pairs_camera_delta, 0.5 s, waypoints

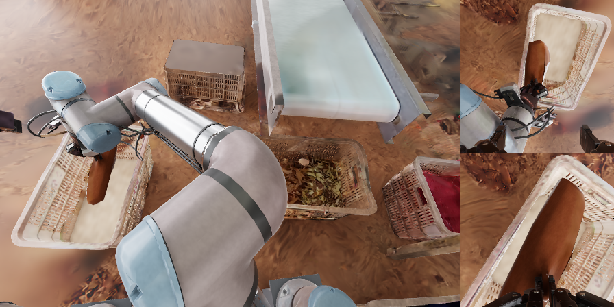R -448 8 725, -27 51 82, -84 30 -46, 9. L -431 -44 390, -11 3 99, -99 9 -11, 88. Camera 1102, 6 -51 -86

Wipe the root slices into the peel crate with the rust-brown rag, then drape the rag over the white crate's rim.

R: position x=+10 y=+23 z=+38 rotation rx=-0.1 ry=+0.1 rz=-0.1 grip=-9 | L: grip=+1
